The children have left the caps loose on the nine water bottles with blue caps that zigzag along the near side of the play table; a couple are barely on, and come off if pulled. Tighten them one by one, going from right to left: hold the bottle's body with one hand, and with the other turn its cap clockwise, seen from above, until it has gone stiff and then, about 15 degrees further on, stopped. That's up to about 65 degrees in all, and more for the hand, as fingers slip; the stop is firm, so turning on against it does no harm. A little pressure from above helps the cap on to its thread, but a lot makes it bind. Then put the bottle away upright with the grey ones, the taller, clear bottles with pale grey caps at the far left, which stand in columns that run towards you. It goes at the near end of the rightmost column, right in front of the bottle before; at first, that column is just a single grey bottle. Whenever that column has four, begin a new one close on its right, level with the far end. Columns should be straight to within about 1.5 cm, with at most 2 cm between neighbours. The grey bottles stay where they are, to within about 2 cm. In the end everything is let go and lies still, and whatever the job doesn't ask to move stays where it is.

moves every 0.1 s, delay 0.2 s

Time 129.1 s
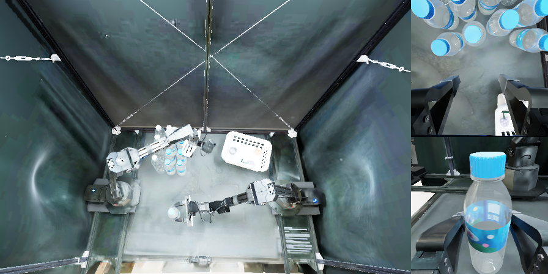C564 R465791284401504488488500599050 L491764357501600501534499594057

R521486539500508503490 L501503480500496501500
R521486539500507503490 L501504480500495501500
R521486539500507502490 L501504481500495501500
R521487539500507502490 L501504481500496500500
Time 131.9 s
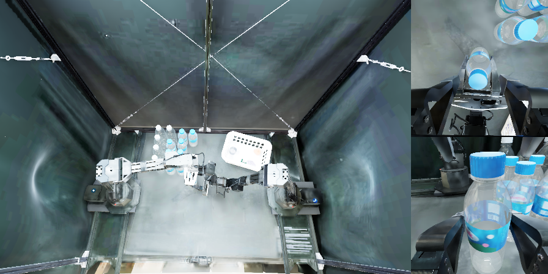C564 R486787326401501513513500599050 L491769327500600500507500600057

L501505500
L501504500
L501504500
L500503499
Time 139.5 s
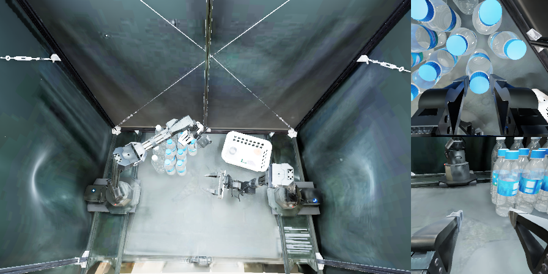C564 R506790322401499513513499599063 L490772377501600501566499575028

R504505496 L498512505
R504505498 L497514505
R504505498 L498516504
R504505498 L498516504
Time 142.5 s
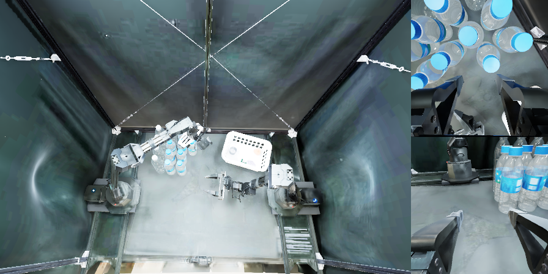C564 R507791321401501512512500599063 L490767368501600500564499577047

L502497456
L502498456
L502498456
L501499456
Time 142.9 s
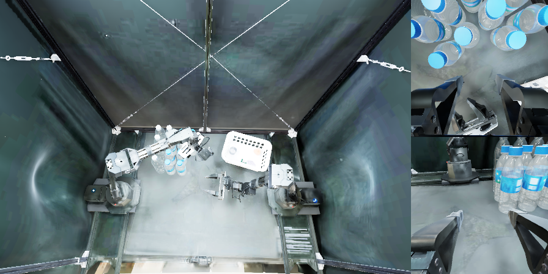C564 R507791321401501512512500599063 L492766353500600500564500577047

L501498456
L501499458
L501499462
L500499475
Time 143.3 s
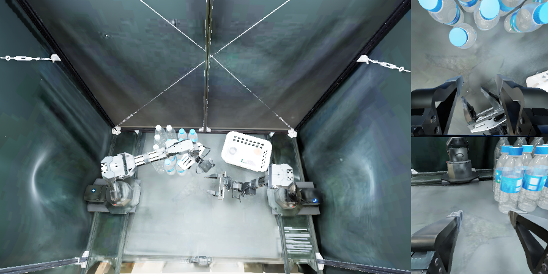C564 R507791321401501512512500599063 L493766339500600500564500577047

L499499480
L499500481
L499499485
L499500484
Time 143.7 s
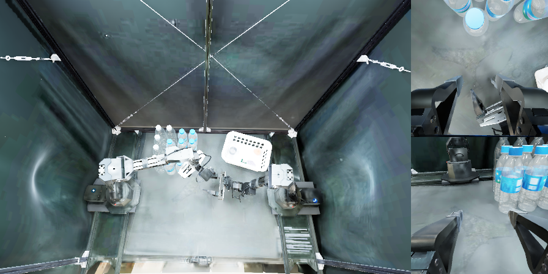C564 R507791321401501512512500599063 L493766332500600500564500577047

L499499485
L499500489
L499499489500501501500
L499499490
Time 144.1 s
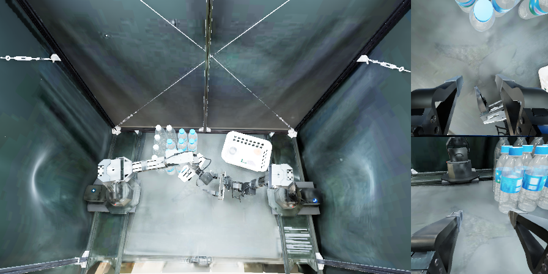C564 R507791321401501512512500599063 L493766327500600500564500577047

L499500491
L501500491
L501500490
L501500490
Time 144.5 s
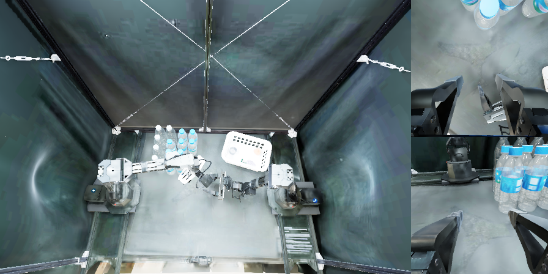C564 R507791321401501512512500599063 L493766325499600500564500577047

L501500489
L500500492
L500500494
L500499496
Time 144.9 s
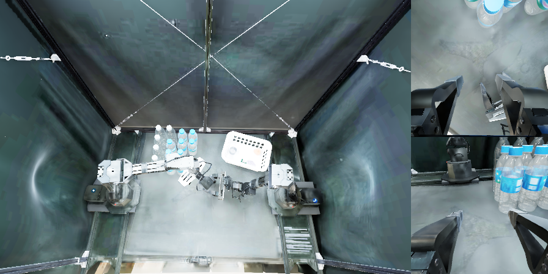C564 R507791321401501512512500599063 L493766323499600500564500577047

L499500497
L499500497
L500499497
L500499497
L500499498
hold
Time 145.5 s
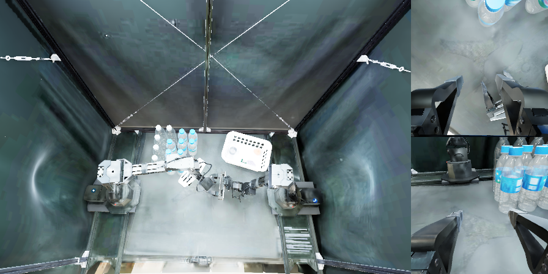C564 R507791321401501512512500599063 L493766322499600500564500577047

hold
hold
hold
hold
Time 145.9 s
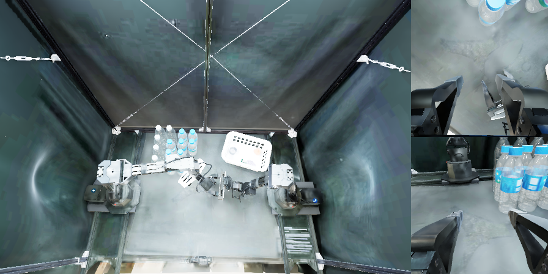C564 R507791321401501512512500599063 L493765322500600500564500576047

hold
hold
hold
hold
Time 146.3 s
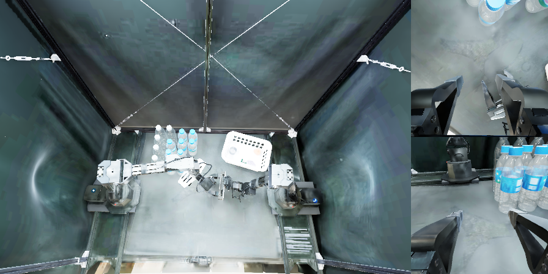C564 R507791321401501512512500599063 L494765322500600500564500576047

hold
hold
hold
hold
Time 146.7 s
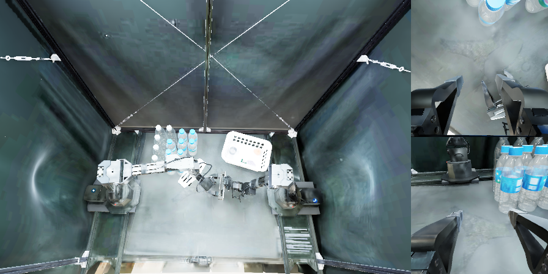C564 R507791321401501512512500599063 L493765322500600500564500576047

done
